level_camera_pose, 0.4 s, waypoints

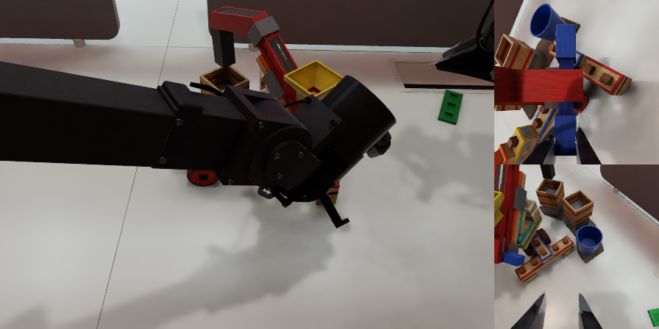R 269 302 466, -64 62 45, 58 2 81, 26. L 81 403 384, 16 67 72, 50 58 -64, 16. Camera 533, 2 74 68, 100 -2 0
R567575366436562545558502581026 L520601346516567572550558436016

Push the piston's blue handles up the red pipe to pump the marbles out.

R567575366436562545558502581027 L518599348515567573550558436000
